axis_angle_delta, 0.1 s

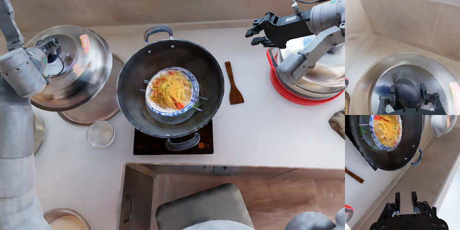R 452 -294 381, 51 55 -66, 47 47 75, 21. L 687 240 342, 80 13 -59, 14 -99 -3, 45. Camera 146 -56 874, 36 1 -93, -31 -94 -13

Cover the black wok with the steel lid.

right position: 0.0 0.0 0.0; gripper: 2.1
left position: -0.9 -4.9 1.9; rotation: -0.24 -0.42 -0.88 5.1; gripper: 0.0
